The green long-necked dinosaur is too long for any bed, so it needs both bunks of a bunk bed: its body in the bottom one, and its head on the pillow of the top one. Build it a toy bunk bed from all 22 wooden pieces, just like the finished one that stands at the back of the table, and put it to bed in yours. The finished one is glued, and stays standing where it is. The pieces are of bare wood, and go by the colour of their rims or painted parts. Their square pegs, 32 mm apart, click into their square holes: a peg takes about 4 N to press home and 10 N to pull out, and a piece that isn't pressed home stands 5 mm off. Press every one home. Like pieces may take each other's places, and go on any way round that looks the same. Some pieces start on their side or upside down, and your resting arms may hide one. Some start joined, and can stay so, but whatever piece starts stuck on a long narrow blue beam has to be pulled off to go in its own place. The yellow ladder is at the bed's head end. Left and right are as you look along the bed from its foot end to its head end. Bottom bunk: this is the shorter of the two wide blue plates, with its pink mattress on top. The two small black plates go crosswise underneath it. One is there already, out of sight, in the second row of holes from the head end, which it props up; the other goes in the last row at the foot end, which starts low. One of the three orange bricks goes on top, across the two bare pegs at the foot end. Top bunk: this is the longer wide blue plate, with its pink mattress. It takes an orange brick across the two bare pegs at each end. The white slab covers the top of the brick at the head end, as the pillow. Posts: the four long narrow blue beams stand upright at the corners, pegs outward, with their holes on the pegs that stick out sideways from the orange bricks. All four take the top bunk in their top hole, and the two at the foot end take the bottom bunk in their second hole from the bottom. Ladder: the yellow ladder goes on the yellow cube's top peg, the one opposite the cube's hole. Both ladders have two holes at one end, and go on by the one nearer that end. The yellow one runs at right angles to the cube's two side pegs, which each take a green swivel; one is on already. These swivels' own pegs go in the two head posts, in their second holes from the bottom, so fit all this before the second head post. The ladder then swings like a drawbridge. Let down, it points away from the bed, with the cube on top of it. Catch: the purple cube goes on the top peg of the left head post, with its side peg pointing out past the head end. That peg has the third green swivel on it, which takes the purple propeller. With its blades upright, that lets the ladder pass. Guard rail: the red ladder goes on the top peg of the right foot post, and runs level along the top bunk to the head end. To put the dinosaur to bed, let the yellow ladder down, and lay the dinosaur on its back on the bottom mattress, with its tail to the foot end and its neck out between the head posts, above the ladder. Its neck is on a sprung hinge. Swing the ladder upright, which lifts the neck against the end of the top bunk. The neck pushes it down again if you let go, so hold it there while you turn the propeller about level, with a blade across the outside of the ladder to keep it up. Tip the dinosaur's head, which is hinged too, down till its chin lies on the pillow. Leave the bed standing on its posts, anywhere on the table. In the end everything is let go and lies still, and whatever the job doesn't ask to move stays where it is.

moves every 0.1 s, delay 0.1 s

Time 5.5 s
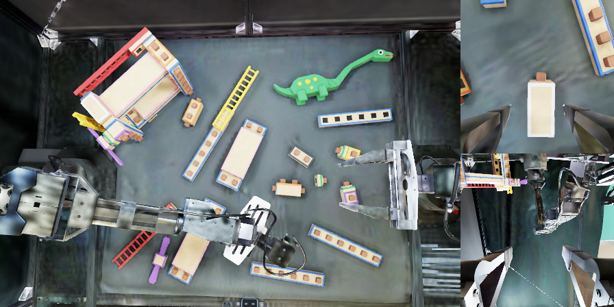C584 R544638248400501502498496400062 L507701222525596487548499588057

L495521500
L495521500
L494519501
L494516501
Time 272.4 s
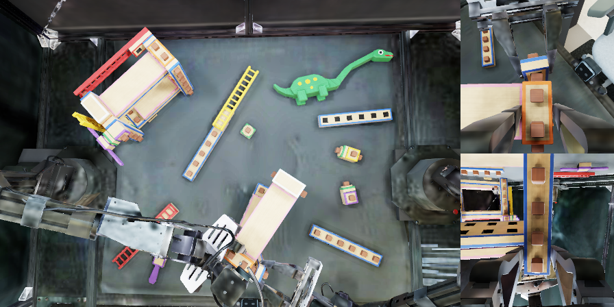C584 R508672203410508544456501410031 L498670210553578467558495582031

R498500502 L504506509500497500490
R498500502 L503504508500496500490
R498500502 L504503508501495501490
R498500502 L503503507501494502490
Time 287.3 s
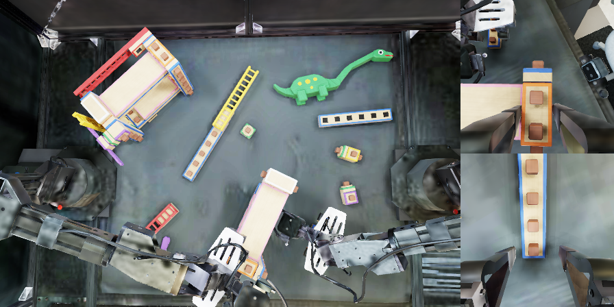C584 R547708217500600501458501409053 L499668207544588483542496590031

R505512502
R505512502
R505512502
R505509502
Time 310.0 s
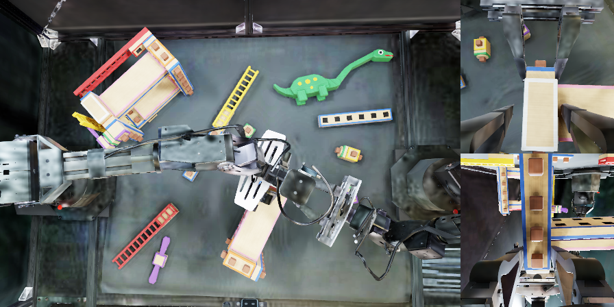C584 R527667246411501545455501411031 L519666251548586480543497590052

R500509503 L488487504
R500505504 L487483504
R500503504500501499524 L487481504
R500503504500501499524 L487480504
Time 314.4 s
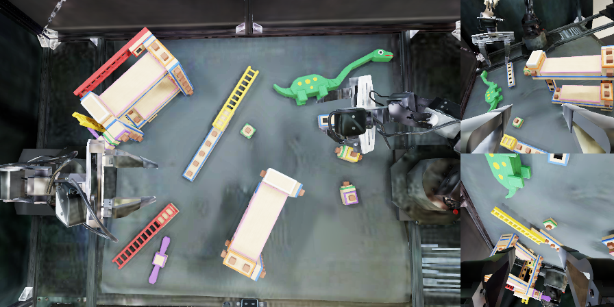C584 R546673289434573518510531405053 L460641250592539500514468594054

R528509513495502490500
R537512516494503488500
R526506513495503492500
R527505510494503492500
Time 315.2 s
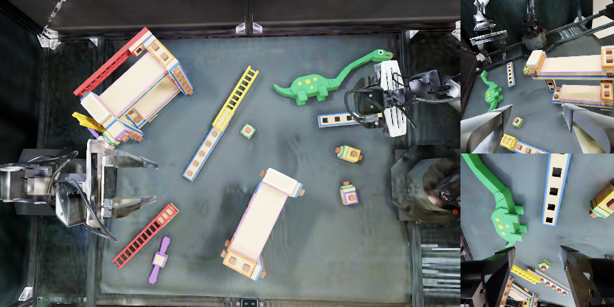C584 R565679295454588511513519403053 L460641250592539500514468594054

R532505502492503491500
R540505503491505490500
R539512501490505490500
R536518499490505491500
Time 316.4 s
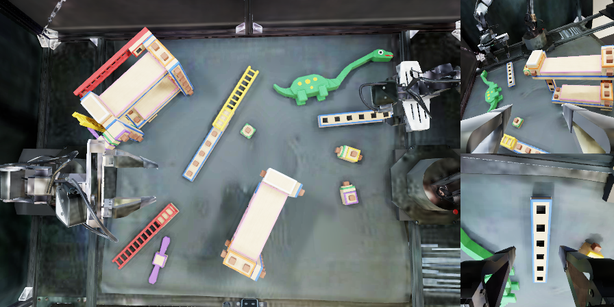C584 R586693296475597500508503400053 L460641250592539500514468594054

R498512495497501501500
R498511495497501501500
R498510495497500502500
R498511495497500502500
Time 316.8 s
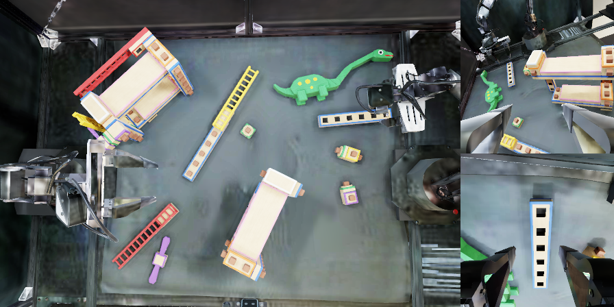C584 R586696296475597500508502400053 L460641250592539500514468594054

R499508496497501501500
R500505496497502501500
R500503496497501501500
R500502495
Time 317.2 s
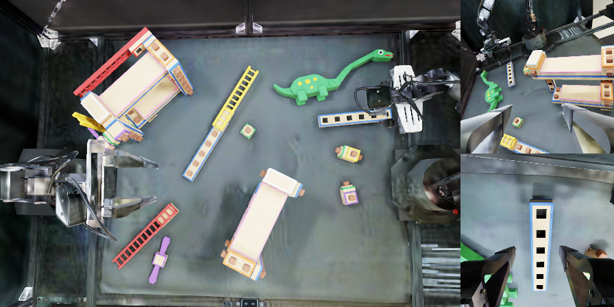C584 R586698296475597500508502400053 L460641250592539500514468594054

R500502495497501501500
R500502495497501501500
R500502497
R501501498
hold
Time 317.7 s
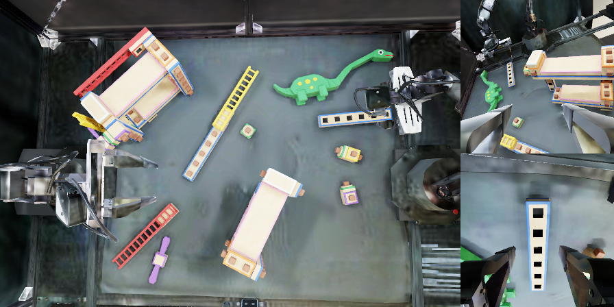C584 R585698295474596498508500400053 L460641250592539500514468594054

hold
hold
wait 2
R497510500
R495519500
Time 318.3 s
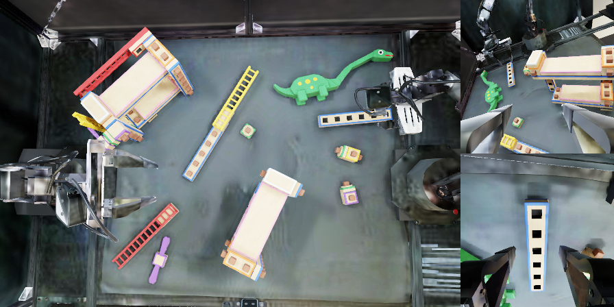C584 R586699294474596498507500400053 L460641250592539500514468594054

R495517501
R494516500
R494515499
R494515499
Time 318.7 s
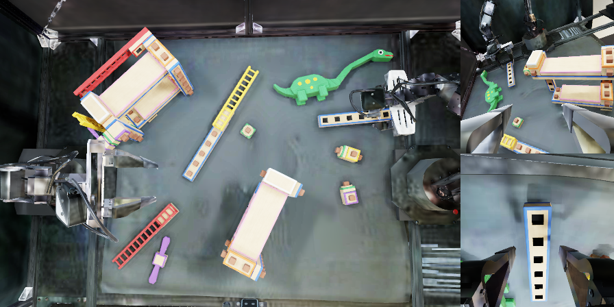C584 R585704295474596498507500400053 L460641250592539500514468594054

R495513498
R496509498
R496508498
R496508498
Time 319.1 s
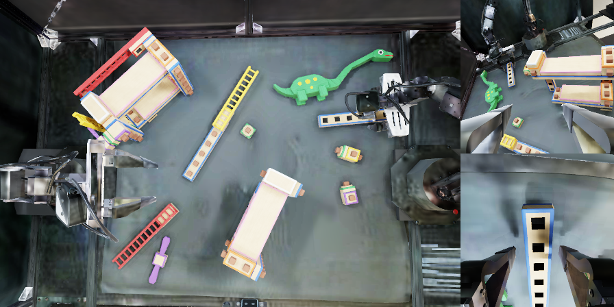C584 R584708295474596498506500400053 L460641250592539500514468594054

R496509499
R496509499
R497506498
R498503498
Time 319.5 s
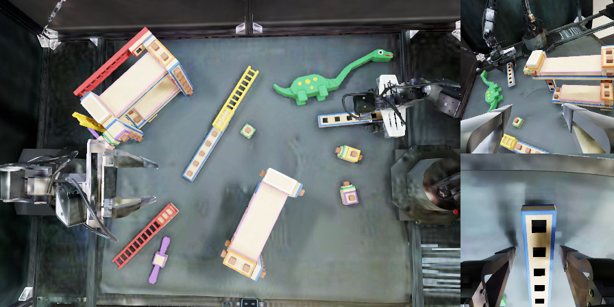C584 R583711295474596498506500400053 L460641250592539500514468594054

R498501498
R499501498
R498501498
R499501498
hold
R499501499501500500460
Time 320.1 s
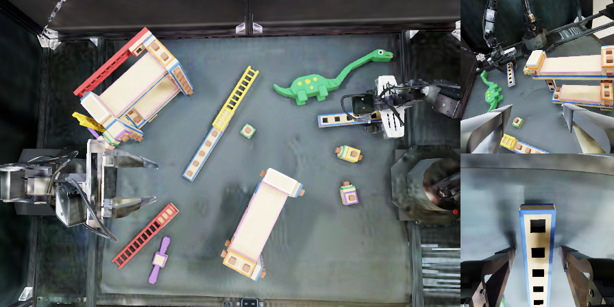C584 R583712294474596498507500400053 L460641250592539500514468594054

R499500500501500500460
R500500500501500500460
R500499501500500500471
R500499501500500500471
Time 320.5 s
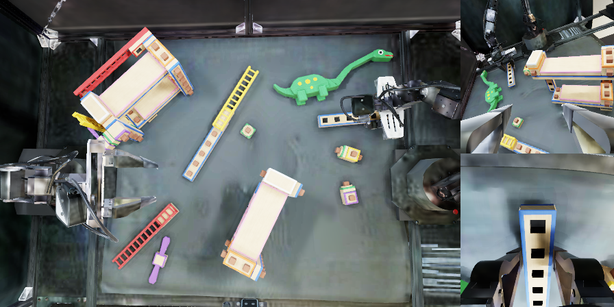C584 R582712294474597499507500400030 L460641250592539500514468594054

R500499501500500500471
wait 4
R499490502
R498480502
R495469504502499501490
R492463506504498502490
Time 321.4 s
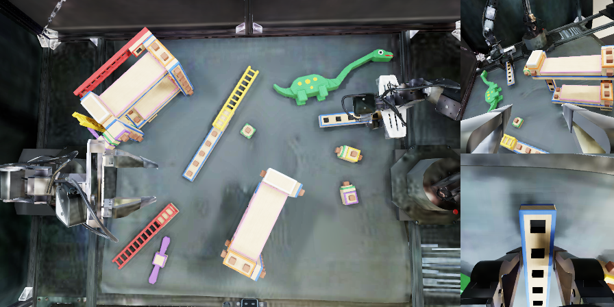C584 R582708294474597498508500400030 L460641250592539500514468594054

R481465508508495504490
R471470510510492506490
R469476510510491506490
R466476510511492507490
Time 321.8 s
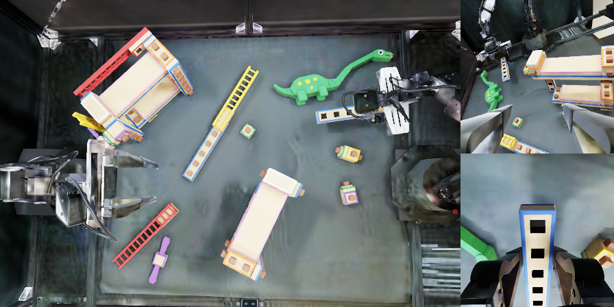C584 R577697296470595503514508401030 L460641250592539500514468594054

R463476510512492508490
R462476508511491509490
R461475505511491509490
R461473504511492510490
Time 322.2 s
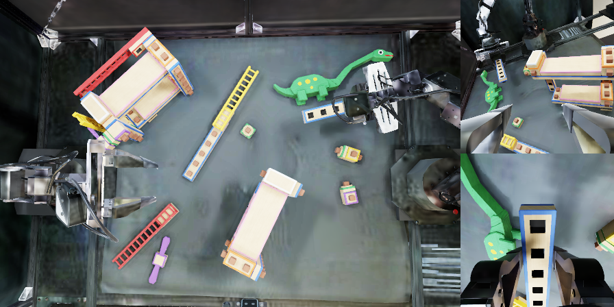C584 R564690298461591512524523406030 L460641250592539500514468594054

R460472503511491510490
R461471500510491510490
R461470498510492511490
R460469496510492511490
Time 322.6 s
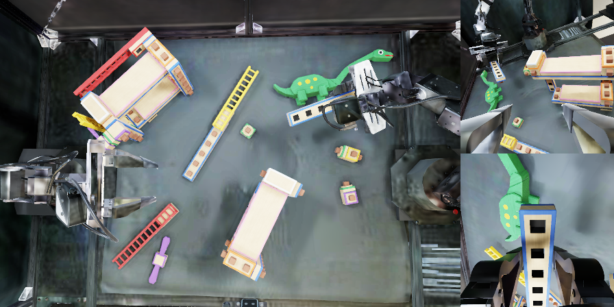C584 R552682298450585517531536412030 L460641250592539500514468594054

R471476498507495508490
R472476495507494508490
R470473493507494510490
R464468490509493512490
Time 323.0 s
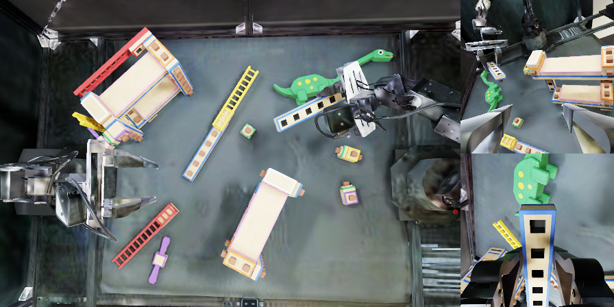C584 R543676296442579519534545418030 L460641250592539500514468594054

R471474492507495509490
R472474490506494509490
R470471489506494511490
R466468485507493512490
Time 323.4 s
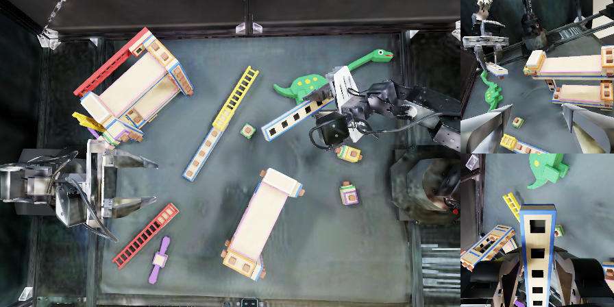C584 R534669292433572520536554424030 L460641250592539500514468594054

R473473488506495510490
R474474485505495510490
R472472483506495512490
R468468478506494513490
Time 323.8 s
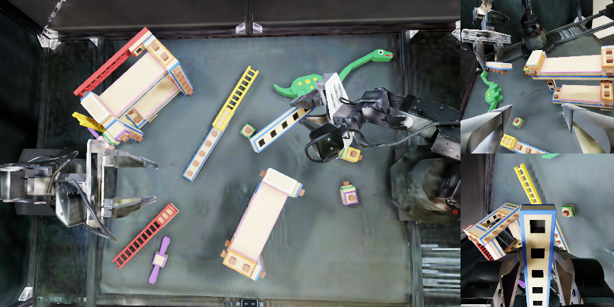C584 R527663287426565519536561429030 L460641250592539500514468594054

R475474483505495510490
R476475482504496511490
R475474479504496512490
R471472473505494514490
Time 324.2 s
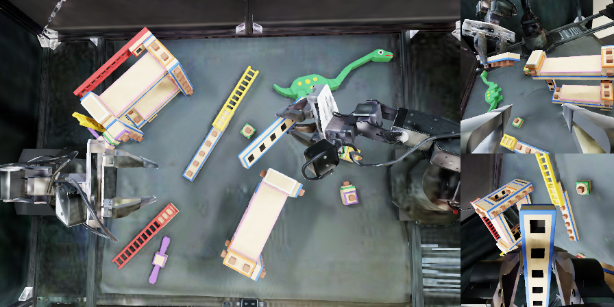C584 R519656281418555517533569436030 L460641250592539500514468594054

R478478479503496511490
R479480477503497511490 L506499495503503497500
R478478474503496512490 L513496489506507495500
R475476467504495513490 L517495484508509493500
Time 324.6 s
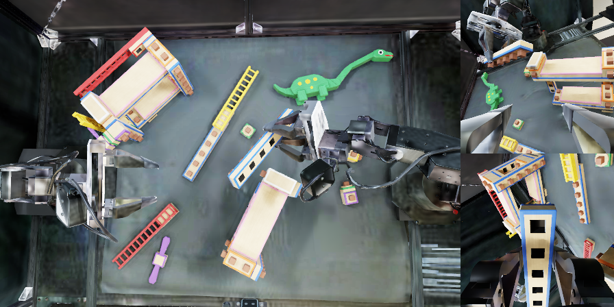C584 R511650271411543514528577442030 L462640249593536499515464592054

R481480475502496510490 L513497487506507495500
R483482474501497511490 L513498486506507494500
R483481471502497513490 L514497485508508493500
R482480463502495514490 L516497482509509492500
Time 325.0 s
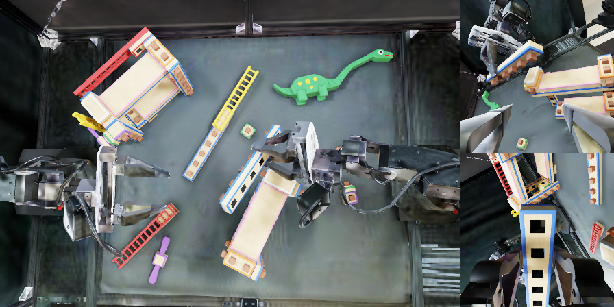C584 R505645261406531511521582446030 L468638245596529493520456587054

R488486471501496510490 L511500486506507495500
R491489470500497510490 L510500487506506494500
R492490467500497512490 L511500485507506493500
R492489459501496513490 L513499482509507492500
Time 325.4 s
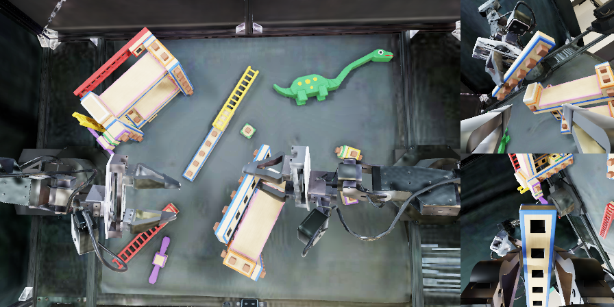C584 R501641250402519506513585449030 L473636241597522488522446581054

R495493468501497510490 L509500486507505494500
R499493469500497510490 L508500486507504493500
R501494467500497511490 L509500485508504492500
R502493459500496513490 L511499483508504490500
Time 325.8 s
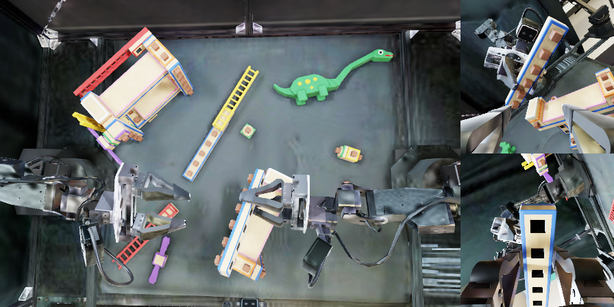C584 R500639240400509502506587451030 L477635237597516484523437574054

R502494467500497510490 L507500486504502493500
R502496483499498505490 L509500485504501492500
R501497496 L511499482508502488500
R500499501 L513498479512503485500
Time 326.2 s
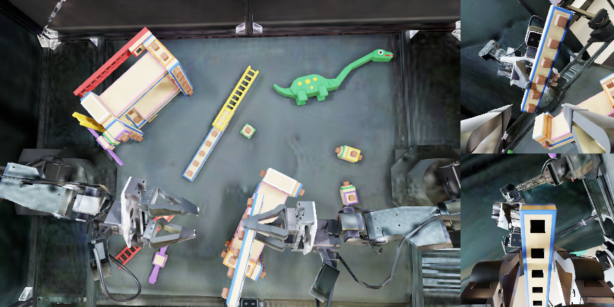C584 R501638230400500498501587451030 L482634231598505481516424563054

L511498480513502485500
R500498501 L506500486509501489500
L505499490505501493500
L506500493503501496500
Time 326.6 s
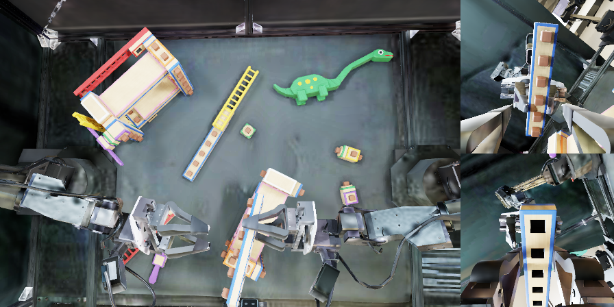C584 R501637230400499498500587451030 L487633226598494479506415553054

L507498494503500496500
L506494494503500495500
L505493494502501495500
L505493494501501496500
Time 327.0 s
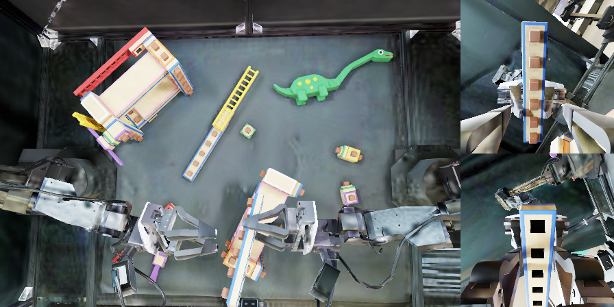C584 R501637230400499499500587450030 L490635225597492479504413548054

L505492495501500496500
L504493495501500496500
L501493497
L498493498
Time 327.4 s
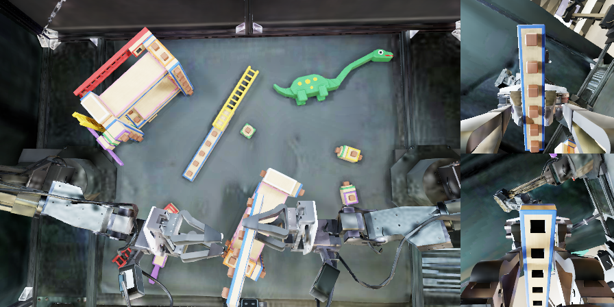C584 R501637230400499499500587450030 L492635224597490479501411546054

L497492498
L497493498
L497494498
L497494498
L498495499
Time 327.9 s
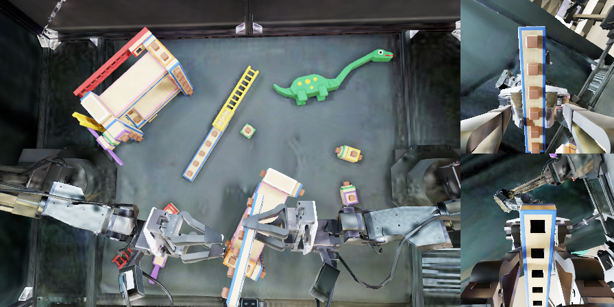C584 R501637230400499499500587451030 L492634223597489479500411546054

L499497500
L500498500
hold
hold
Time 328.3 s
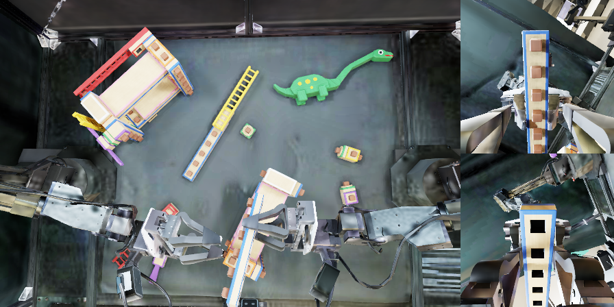C584 R501637230400499499500587451030 L492633223597489478500412547054

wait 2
L509499498
L516498496
L516500497
L515502498
L515501499
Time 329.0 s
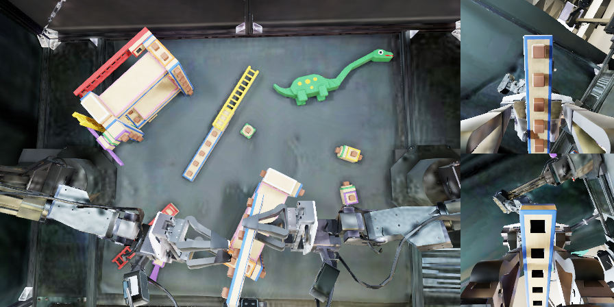C584 R501637230400499499500587451030 L496632221597488478500412547054

L515502500500498500500
L513502501
L509502502
L509502502
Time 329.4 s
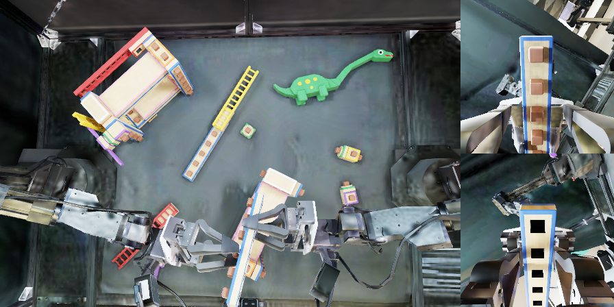C584 R501637230400499499500587451030 L500631220597487478499412547054

L509501501
L510501502
L510501502
L507502503
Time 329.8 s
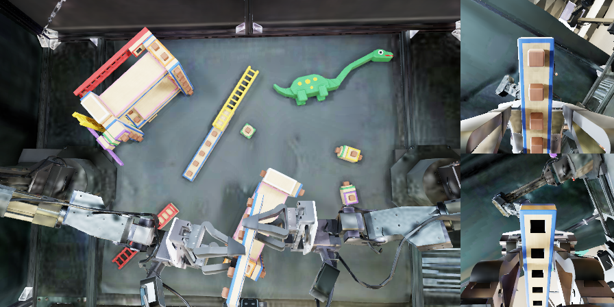C584 R501637230400499499500587451030 L502631219597487478499412547054

L505503504
L503502505
L503503504
L503503504
L502504504
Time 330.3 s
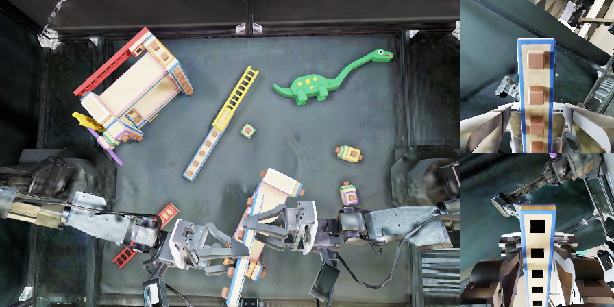C584 R501637230400499499500587451030 L503631219597487479499412547054

L502502504500499500460
L501501502500500500460
L500501502500500500460
L500500501500500500472
